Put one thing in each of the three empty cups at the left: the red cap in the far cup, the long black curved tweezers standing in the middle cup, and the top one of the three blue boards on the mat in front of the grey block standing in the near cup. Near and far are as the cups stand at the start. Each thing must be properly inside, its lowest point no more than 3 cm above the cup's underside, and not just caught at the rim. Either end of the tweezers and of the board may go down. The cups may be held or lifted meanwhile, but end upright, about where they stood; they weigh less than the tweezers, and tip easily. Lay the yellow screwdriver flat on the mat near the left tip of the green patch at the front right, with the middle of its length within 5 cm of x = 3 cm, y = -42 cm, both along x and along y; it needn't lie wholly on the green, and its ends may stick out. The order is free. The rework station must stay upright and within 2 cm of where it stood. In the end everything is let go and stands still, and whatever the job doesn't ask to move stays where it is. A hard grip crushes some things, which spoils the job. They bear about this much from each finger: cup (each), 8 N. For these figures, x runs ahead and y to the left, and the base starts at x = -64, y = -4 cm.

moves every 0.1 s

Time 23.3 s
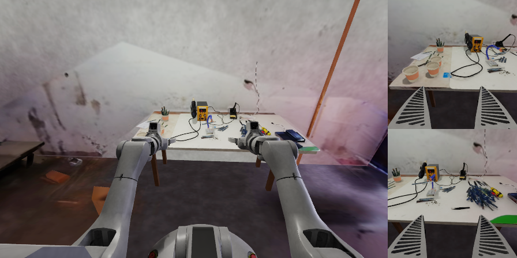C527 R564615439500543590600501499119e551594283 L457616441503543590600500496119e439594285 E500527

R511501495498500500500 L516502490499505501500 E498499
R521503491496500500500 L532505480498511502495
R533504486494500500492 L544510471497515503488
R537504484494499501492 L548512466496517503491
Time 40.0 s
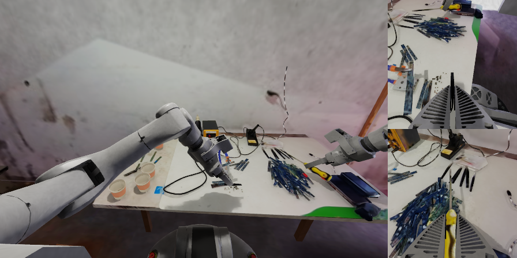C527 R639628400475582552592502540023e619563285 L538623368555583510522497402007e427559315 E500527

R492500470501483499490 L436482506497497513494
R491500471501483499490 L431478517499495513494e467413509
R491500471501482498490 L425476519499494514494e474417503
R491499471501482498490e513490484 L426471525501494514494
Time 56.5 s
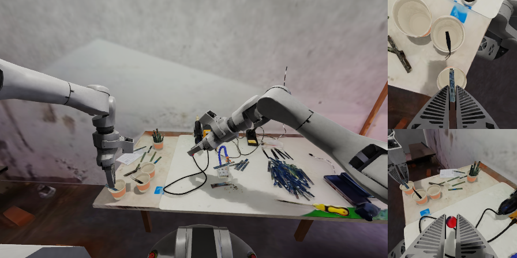C527 R496603396439570536551500586023e594565307 L412629372490599490531493405014e410497312 E500527

hold
hold
hold
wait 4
R490503500499500499500 L501489501
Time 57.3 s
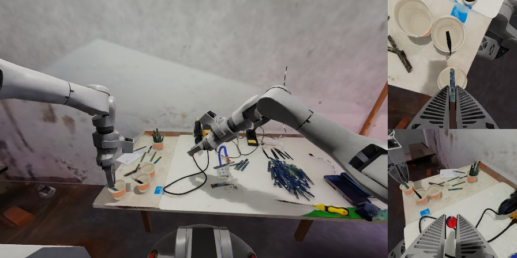C527 R496603396439570536551500586023e594565307 L412629372490599490531494405013e410497312 E500527

R479506501499500498500 L502479501
R465509500498501497500 L501465500500502500500
R458510501498501497500 L497456498501503500500
R450512499498501497500e457494515 L485461494504509501512
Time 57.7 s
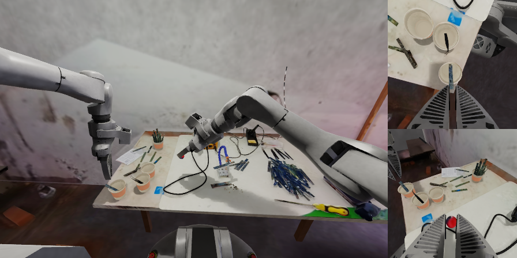C527 R482608396442574535553501585023e579566312 L410616371488599491526495404016e408489307 E500527

R448513501498502496500e454490514 L473470489506514501512e478473462
R446509503499502496500 L478478488505513500512e482478465
R444509501498501496500 L485476499506511500507
R447511498498500497500 L493486500503506500500
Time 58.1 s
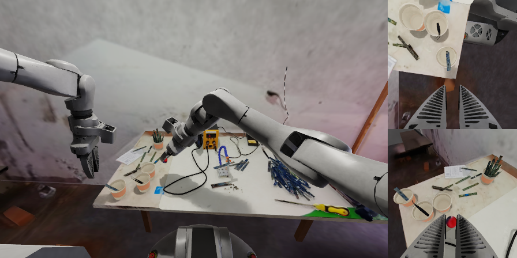C527 R462614397448578534555501584023e559561316 L401608367486599499511500401029e401482295 E500527

R451509500499501497500 L500494500
R460507501499501497500
R466505500e468479501 Le505494502
R481500501e486486502 Le505494502
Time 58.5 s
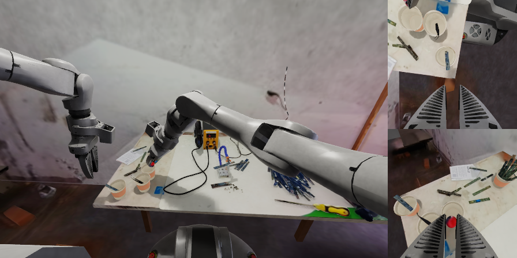C527 R448619396451581532555501583023e545556316 L401608366486599499510500400029e401481294 E500527

R494495505 L501497502
R500498503
hold
hold
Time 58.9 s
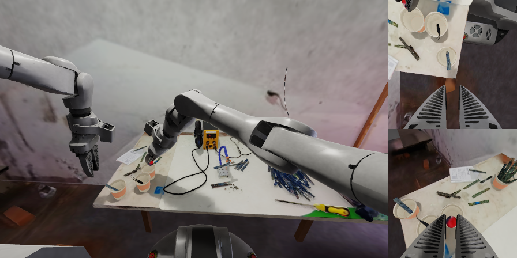C527 R447618397451581533556500583023e544555317 L401608367486599499510501400029e402481294 E500527

hold
hold
hold
hold
R495509504500501500509
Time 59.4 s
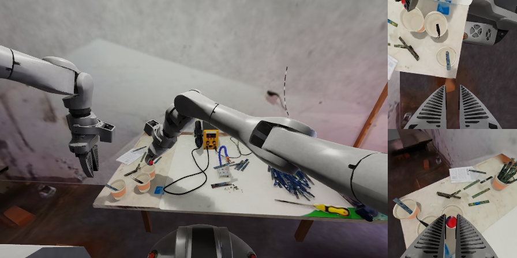C527 R447618398451581533556500583023e543555316 L401608367486599499510501400029e402480294 E500527

R490519507
R487524509
R486525510
R489518507
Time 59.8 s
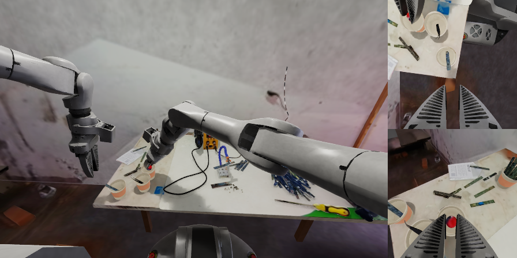C527 R443628401451581533556500583023e537554314 L401608367486599499510501400029e402480294 E500527

R492510504
R496506503
R498505502
R499502501
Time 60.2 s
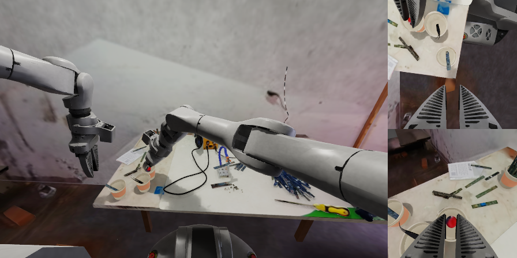C527 R441631402451581533557501582023e534553313 L401608367486599499510501400029e402480294 E500527

hold
R500500500500500499514
R500500500500500499507
hold
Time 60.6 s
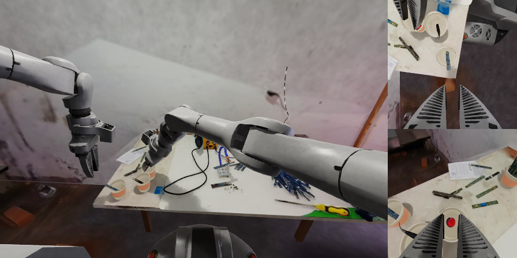C527 R441631402451581533557500582031e533553312 L401608367486599499510501400029e402480294 E500527

hold
hold
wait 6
R503491498500500500495
R506481497500500500495
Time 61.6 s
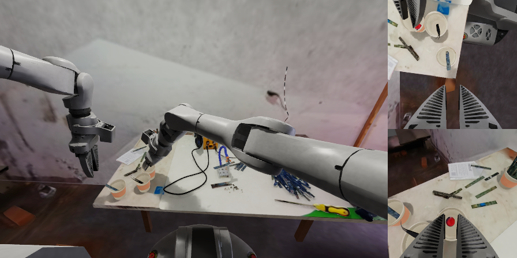C527 R441630401452581533556499583027e534553313 L401608367486599499510501400029e402480294 E500527

R512470492499500501495
R518464489499500501495
R528469484500500500495
R534476479
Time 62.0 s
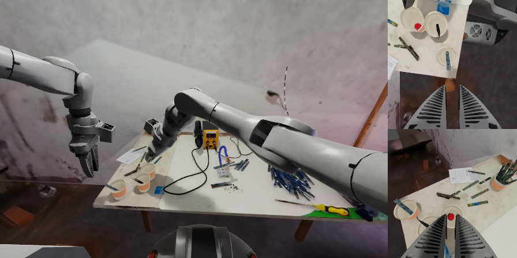C527 R447616398451580533556500583019e544554317 L401608367486599499510501400029e402480294 E500527

R530486480
R524491484e528505504
R512496490e519499504
R508496503
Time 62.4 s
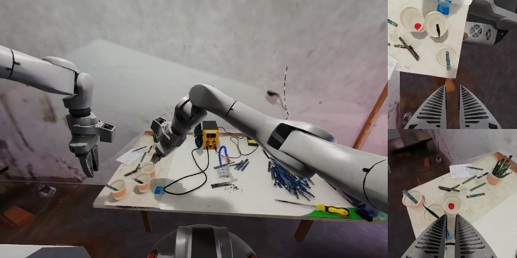C527 R457612391452581533556500583019e554558318 L401608367486599499510501400029e402480294 E500527

R500497502
R499498500
R499498500
hold
hold
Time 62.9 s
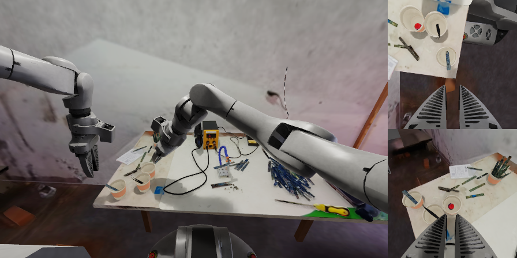C527 R457611391452581533556500583019e554557318 L401608367486599499510501400029e402480294 E500527

hold
hold
hold
hold
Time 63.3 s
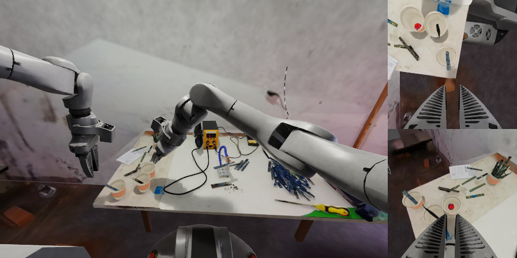C527 R457611391451581533556500583019e555557318 L401608367486599499510501400029e402480294 E500527

hold
hold
hold
hold
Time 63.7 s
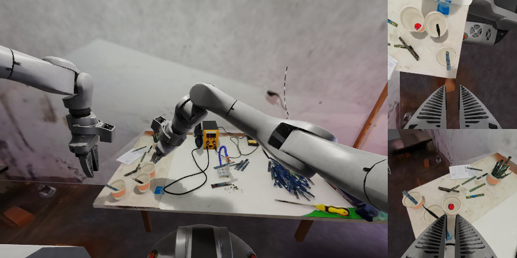C527 R457611391451581533556500583019e555557318 L401608367486599499510501400029e402480294 E500527

hold
hold
hold
